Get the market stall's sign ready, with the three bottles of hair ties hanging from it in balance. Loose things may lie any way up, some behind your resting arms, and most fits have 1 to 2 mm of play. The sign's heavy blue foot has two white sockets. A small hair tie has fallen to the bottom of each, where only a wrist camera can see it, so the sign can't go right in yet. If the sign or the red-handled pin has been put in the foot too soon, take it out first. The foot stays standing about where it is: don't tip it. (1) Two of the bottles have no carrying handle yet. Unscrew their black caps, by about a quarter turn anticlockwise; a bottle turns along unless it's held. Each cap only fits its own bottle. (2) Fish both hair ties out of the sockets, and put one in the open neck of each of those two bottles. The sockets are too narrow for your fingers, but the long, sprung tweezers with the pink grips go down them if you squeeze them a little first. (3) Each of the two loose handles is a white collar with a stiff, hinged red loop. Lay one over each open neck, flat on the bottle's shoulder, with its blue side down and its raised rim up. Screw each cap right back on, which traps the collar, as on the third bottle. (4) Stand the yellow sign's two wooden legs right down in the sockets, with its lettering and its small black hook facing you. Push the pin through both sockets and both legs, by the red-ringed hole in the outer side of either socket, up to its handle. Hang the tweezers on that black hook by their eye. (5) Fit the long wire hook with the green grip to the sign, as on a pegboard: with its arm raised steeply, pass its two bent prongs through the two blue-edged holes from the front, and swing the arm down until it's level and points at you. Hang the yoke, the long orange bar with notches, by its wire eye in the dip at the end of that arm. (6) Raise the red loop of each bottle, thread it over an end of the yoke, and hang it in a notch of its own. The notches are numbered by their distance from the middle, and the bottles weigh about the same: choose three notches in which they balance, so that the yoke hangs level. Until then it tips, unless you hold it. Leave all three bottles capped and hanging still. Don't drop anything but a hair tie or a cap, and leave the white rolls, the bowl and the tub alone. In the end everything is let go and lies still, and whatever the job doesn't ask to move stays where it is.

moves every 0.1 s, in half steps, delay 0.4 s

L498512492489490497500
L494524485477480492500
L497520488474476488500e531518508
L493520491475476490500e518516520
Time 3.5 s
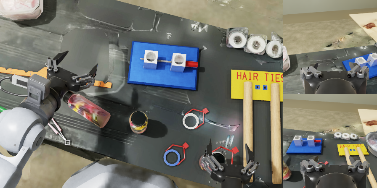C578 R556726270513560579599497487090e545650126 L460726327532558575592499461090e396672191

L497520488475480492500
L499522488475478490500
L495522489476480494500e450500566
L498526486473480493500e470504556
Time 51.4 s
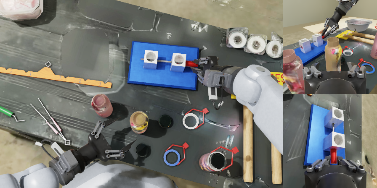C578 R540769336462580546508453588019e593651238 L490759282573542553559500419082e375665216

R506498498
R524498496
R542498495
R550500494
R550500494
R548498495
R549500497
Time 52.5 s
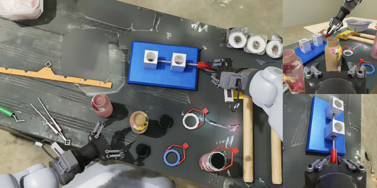C578 R551769335463581546508453588019e596649236 L490759282573542553559500419082e375665216

R551500496
R549500497
R551498496
R551498496e503504489
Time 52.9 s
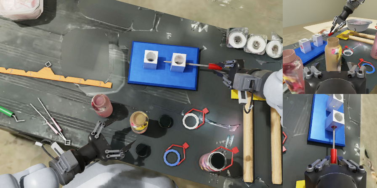C578 R560769334463581546508453588019e598648234 L490759282573542553559500419082e375665216

R535498499e500506492
R527500501
R525500499
R527498499
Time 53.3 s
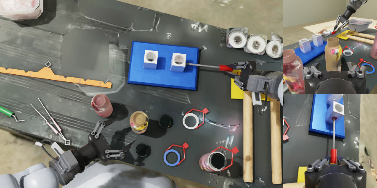C578 R569769333463581546507453588019e599647233 L490759282573542553559500419082e375665216

R521498500
R519494501
R517492502
R514488505
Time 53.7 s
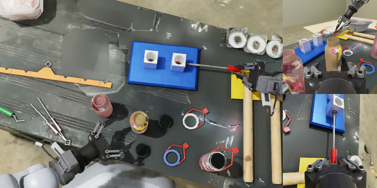C578 R575770332463581546508453588019e599648232 L490759282573542553559500419082e375665216

R516488504
R514490505
R509494504
R504494505
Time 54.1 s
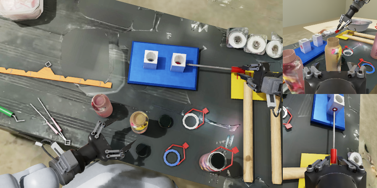C578 R578769331463581546508454588019e599647232 L490759282573542553559500419082e375665216

R502494506
R502494506
R501494504
R501496504
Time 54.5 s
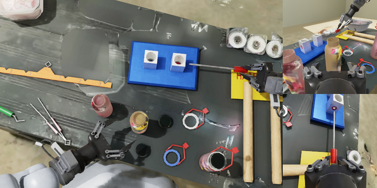C578 R580768331463581546508454588019e600647232 L490759282573542553559500419082e375665216

R501496504
R499498502
R499498502
R499498502
R499498502
R499498502
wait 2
R496502472488500503490
R490506441476500504490
R493506438478500502490
R480506441476500503490
R466510437469500502490
R469506457478498502490
